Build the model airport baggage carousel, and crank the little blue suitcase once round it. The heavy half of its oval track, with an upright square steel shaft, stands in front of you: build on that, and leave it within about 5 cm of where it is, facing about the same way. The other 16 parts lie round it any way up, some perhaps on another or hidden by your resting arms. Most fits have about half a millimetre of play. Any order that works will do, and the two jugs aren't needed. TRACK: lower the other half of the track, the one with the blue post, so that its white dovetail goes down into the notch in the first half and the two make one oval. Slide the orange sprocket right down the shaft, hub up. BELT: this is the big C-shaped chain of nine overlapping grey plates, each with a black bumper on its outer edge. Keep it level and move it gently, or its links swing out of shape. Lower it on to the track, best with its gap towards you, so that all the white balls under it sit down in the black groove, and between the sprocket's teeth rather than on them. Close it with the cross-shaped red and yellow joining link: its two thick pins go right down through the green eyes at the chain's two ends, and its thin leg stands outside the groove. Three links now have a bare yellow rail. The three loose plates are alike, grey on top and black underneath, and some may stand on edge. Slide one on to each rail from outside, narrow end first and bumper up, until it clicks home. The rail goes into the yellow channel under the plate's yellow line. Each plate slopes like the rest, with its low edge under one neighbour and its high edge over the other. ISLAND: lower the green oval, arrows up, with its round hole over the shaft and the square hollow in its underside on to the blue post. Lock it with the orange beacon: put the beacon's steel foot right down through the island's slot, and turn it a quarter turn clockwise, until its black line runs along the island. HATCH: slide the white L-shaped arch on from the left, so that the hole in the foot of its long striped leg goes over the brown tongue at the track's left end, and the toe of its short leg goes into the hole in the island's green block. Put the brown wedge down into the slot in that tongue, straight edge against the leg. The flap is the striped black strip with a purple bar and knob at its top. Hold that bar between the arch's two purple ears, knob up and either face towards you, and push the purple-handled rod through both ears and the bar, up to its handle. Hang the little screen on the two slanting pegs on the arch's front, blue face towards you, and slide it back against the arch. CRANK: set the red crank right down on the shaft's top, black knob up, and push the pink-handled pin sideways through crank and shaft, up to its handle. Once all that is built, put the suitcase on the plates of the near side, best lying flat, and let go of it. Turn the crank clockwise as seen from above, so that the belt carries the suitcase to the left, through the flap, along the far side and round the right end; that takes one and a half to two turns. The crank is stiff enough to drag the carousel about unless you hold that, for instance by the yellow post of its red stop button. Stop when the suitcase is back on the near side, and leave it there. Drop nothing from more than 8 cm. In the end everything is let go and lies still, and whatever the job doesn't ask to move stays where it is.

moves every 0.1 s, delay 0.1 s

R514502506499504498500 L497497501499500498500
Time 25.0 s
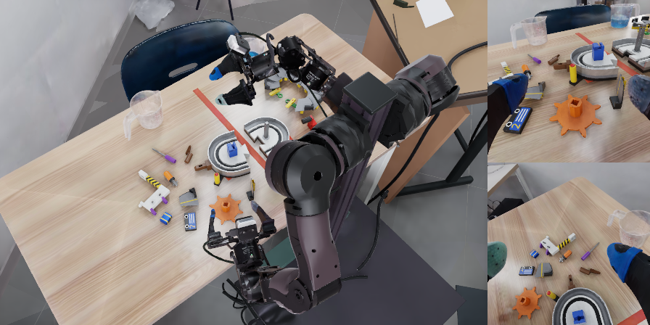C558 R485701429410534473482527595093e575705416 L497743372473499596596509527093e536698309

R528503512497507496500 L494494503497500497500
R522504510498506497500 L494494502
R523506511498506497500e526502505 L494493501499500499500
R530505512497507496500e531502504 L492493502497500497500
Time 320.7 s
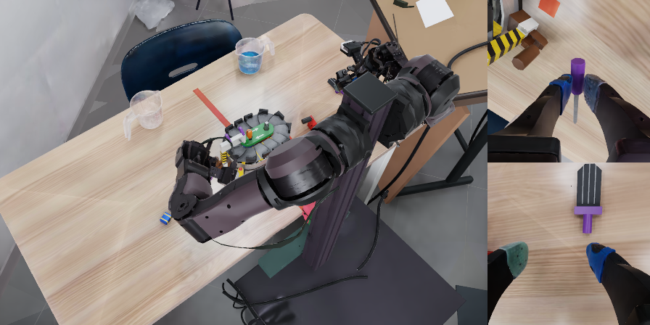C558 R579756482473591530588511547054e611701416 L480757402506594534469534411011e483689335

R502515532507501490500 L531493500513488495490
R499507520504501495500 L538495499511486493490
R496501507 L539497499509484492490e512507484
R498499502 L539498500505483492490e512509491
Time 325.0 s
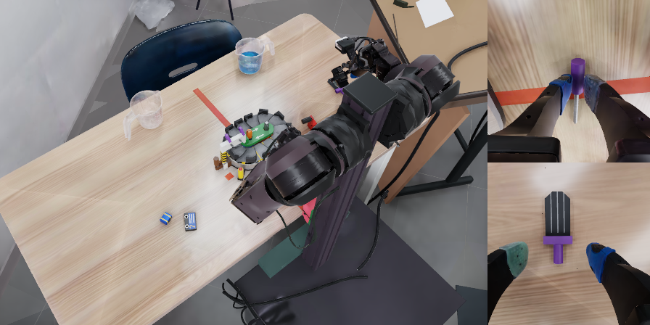C558 R580760491481591536589500546054e606700422 L537770406508600503549499413011e508709357

L502501500
L502501499
L502501499
hold
L501500500500501500514
L501500500499500500512
L501500500499500500508
hold
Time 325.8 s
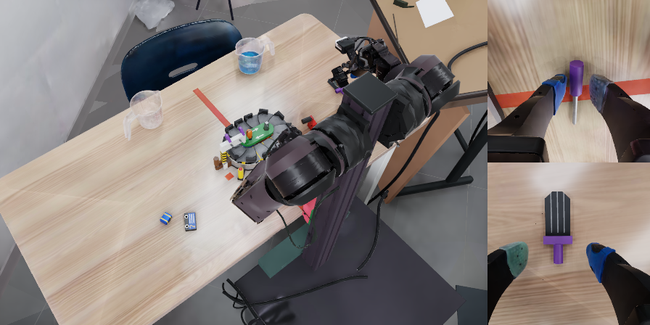C558 R580760491481591536589500546054e606700422 L537770406508600503548498412022e508709357

hold
hold
L498494499
L498489499
L500482501
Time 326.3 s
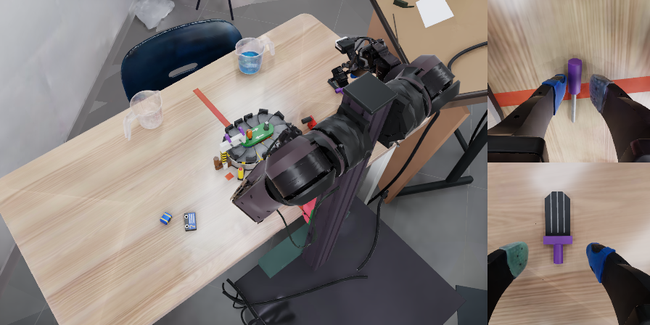C558 R580760491481591536589500546054e606700422 L538769405508600501548497412022e508709357

L498479501
L497475501e486493503
L497473501e484491505
L496482502
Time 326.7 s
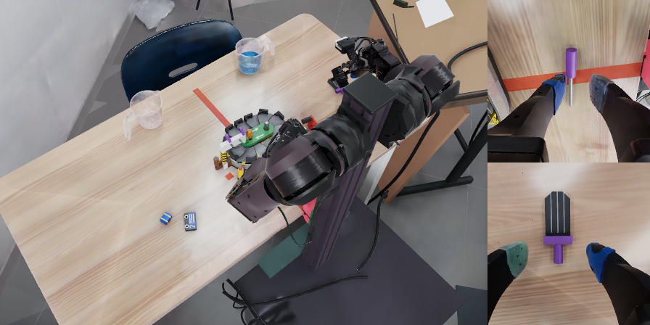C558 R580760491481591536589500546054e606700422 L537760405509600501548496412022e505708358

L498493503
hold
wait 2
R498507503500500501500
R496514506501500503500
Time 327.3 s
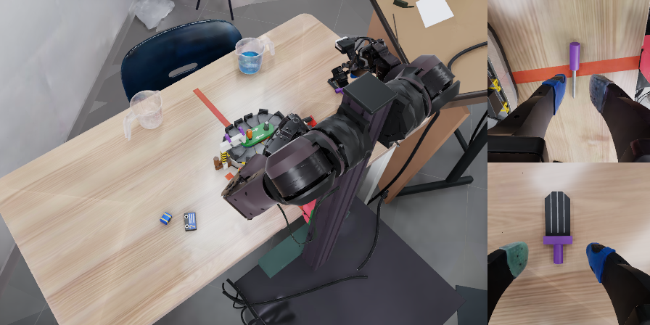C558 R580760491481591537589501546054e605700423 L537758405509600502548498412022e504707358

R496510503
R496508503
R495509506
R495510504500499501500
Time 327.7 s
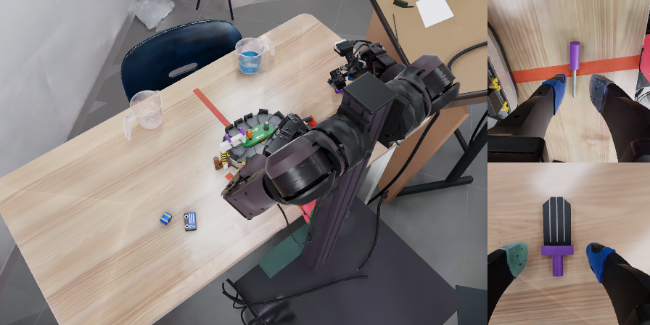C558 R579765493479591537589502546054e602700425 L537758405509600502548498412022e503707358

R495504503
R497503503
R498505503
R497507503
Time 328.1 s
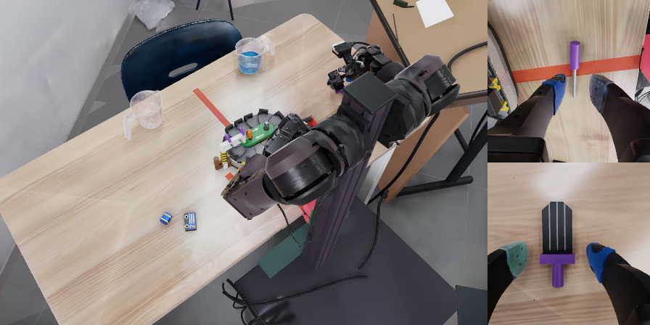C558 R578768494478590537589503546054e599699427 L537758405509600502548498412022e503707358

R497504502
R496502502
R497504503
R498504501
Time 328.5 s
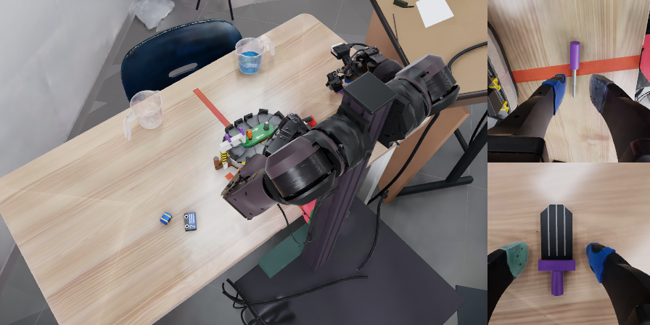C558 R578770495478590537589502546054e596698429 L537758405509600502548498412022e503707358

R497500501500500500460
R498500500500499500460
R499500500500499500461
R500500500500500500471
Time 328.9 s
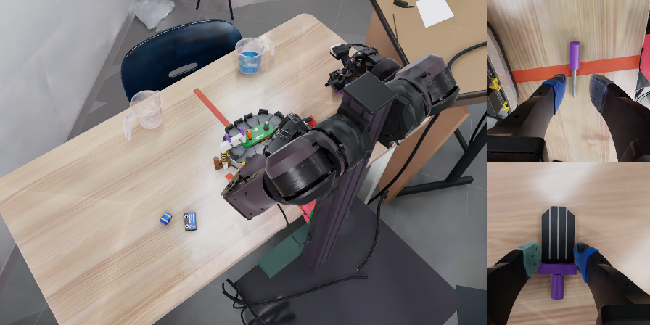C558 R577770495478590537589503546030e595697430 L537758405509600502548498412022e503707358

R500500500500500500471
R500500500500500500471
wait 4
R500495500
R500490500
R501488501
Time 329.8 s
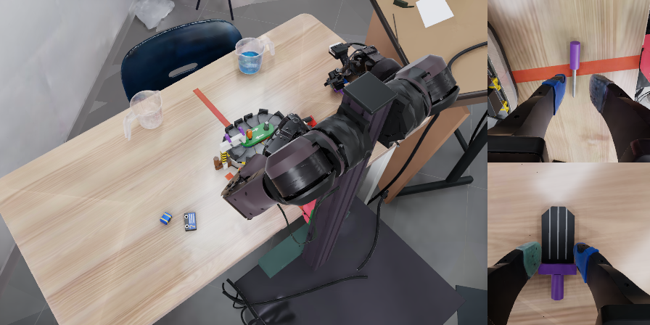C558 R575768495476590537588503548030e596698429 L537758405509600502548498412022e503707358

R506489500
R505488500
R504488500
R504493500
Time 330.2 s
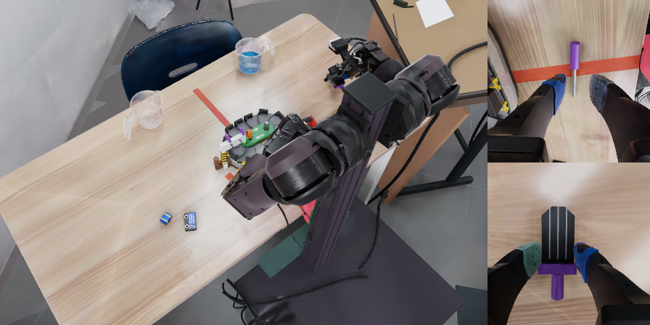C558 R575763495477590537588503548030e599699427 L537758405509600502548498412022e503707358

R504498500
R504500500
R503500500
R503499501
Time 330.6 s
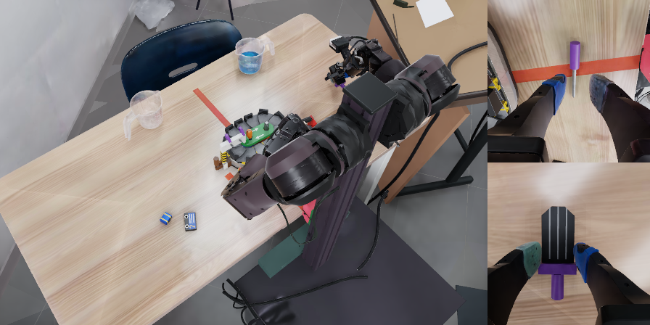C558 R576762495477590537588503548030e600699427 L537758405509600502548498412022e503707358

R502500501
R502500500
hold
hold
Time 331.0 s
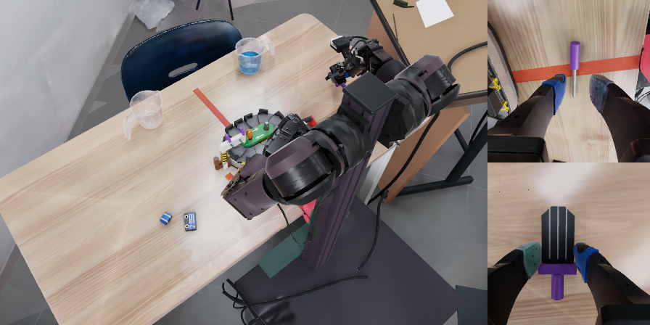C558 R577762495477590537588503547030e600699426 L537758405509600502548498412022e503707358

hold
hold
R497489497 L493497505505503500506
R495478494499500502490 L487493511509506500506
R488478485497500505490 L482491512512508501500
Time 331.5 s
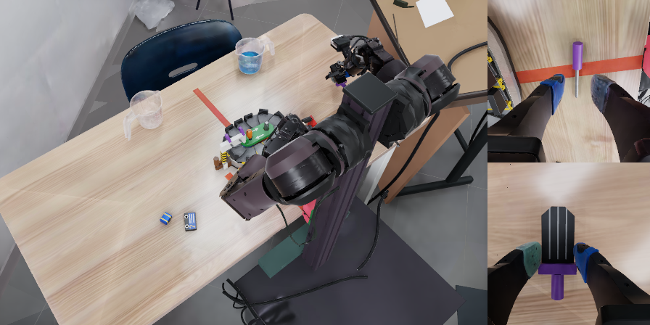C558 R575758494476590536588505547030e602700425 L535757407510599508544503410027e501706357

R486485475495501506490 L482489512514508500500
R489494479496500505490 L487493506509505501500e483490492
R487498476495499505490 L489493504509505501500e485491492
R483496471494500507490 L490491505511508500500
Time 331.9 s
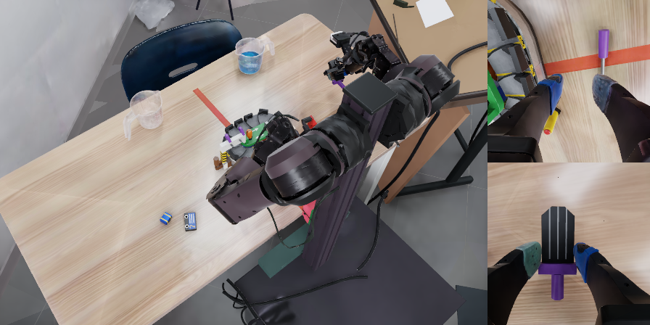C558 R571753486470590531588514544030e606702420 L530753411511597523536518408028e495702353

R482496474495500507490 L489493502509506501500
R483497472494500507490 L490493501509506501500
R481495469493501508490 L492492502511508500500
R483496474495501507490 L492494500509507501500
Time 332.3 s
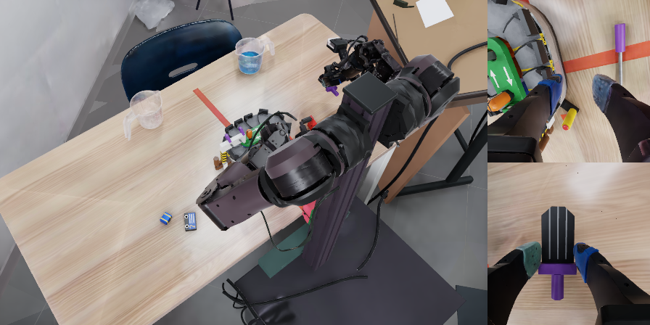C558 R564750476460588525587527542030e607704414 L527750412515592537527532409028e490699348

R483497473494500507490 L491493499509507502500
R481495469493500508490 L493491499511508501500
R482495473494500507490 L492493498509506501500
R482496472494501507490 L493494497509506501500
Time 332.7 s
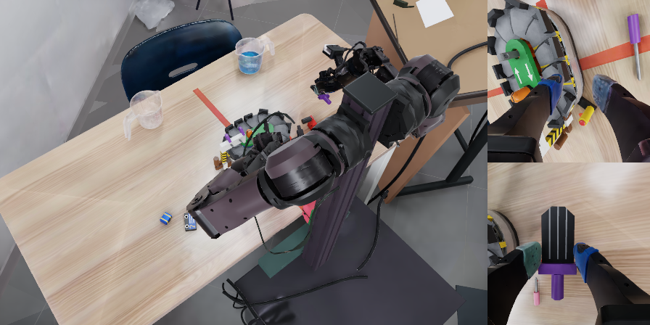C558 R557748466452586519584539539030e607707408 L524747412517586548518545413028e487695342

R480494470494501508490 L494491498512508500500
R482495473494500507490 L494494497509506500500e499494481
R483496473494501507490 L493494496509506501500e501496480
R481494470493501508490 L497492495511507500500
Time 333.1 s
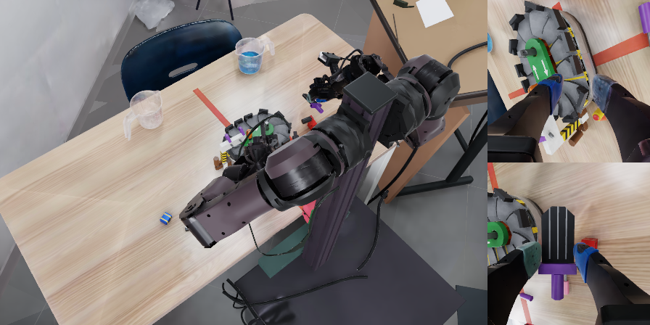C558 R551745457444582513580549534030e606709403 L522743412523577560509559420028e485691336

R482495472494500507490 L496495493508505500500
R482495473494501507490 L496495493508506501500
R480493469493501508490 L498493492510508500500
R482494471494500507490 L497495492508506500500e505496481
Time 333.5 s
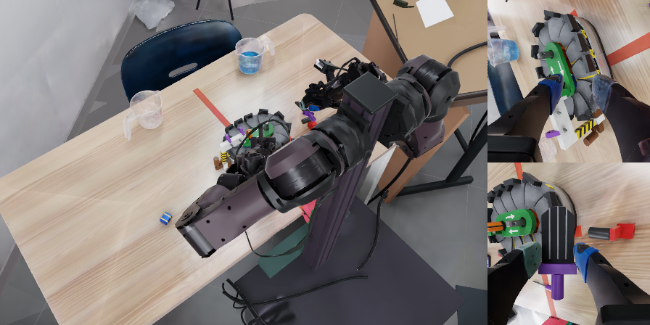C558 R544742446436577508575560528030e604710396 L521739410529566569502571430028e484688330

R481494471494500508490 L497496491508506501500e507498481
R479494469493500509490 L499494490510506500500
R481495471493500507490 L499497489507506500500
R481494471493500507490 L497497489508506501500
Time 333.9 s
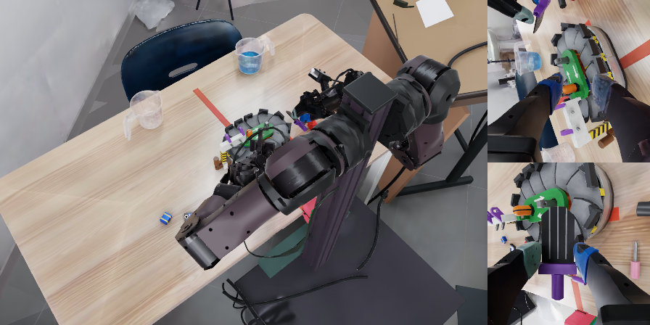C558 R537740436429570502569569522030e603710389 L521735407536556574496581441028e485685324

R479492469494501509490e503498485 L499494488511507501500
R482493472494501507490e507497489 L499498487507506501500
R487497474494499505490 L501499487506506500500
R487496478496500505490 L502497488507505500500e504497490
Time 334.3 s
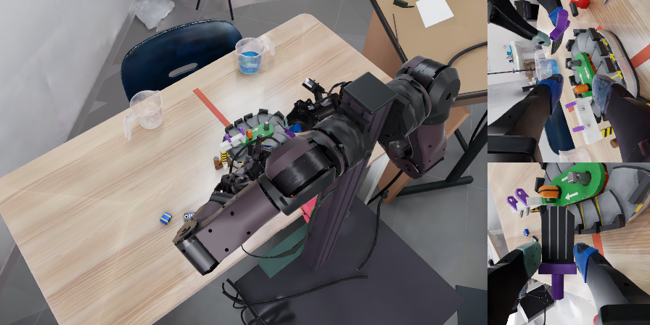C558 R531738427423563498562577515030e603710384 L520732404543544579491589455028e485682320

R486495479496500505490 L502499488505505501500e505498491
R488495481496500505490e507498498 L501499490505504500500
R490496486497500504490e510498503 L501500491504503500500
R495500488498498502490 L501501492502502501500
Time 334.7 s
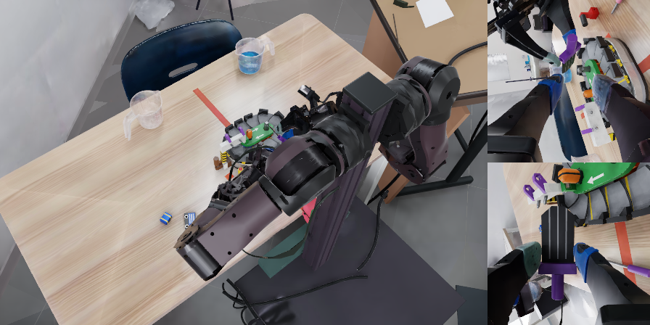C558 R526736420418557496557582511030e604709382 L521730400548537580489592464028e486681318

R496499491 L501501493501502501500
R495499491498500502490 L502500494502502500500
R494498491e507498504 L502500494
R494498490498500502490e508498505 L502501493501501500500
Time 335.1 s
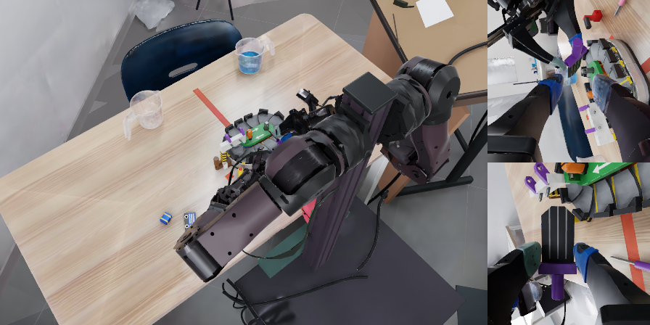C558 R524735418416555496554584508030e605709382 L522730398549534580488594467028e486680317

R497499491 L502500493502502500500
R498499494 L502502495
R498499497 L500503497
R499500498 L501502498
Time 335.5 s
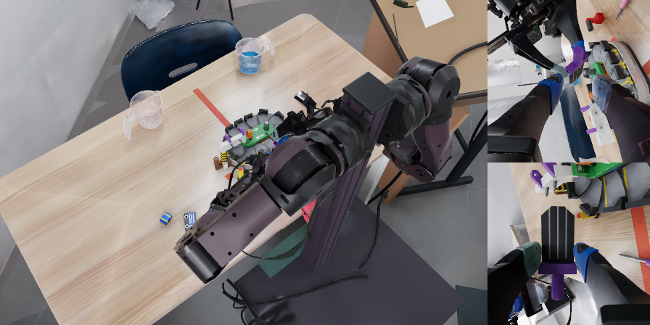C558 R524735416416555495554584508030e607709383 L522729397550533580487594470028e486679317

R499500498 L501502499
R499500498 L501502499
R499500498 L501502499
L501502499
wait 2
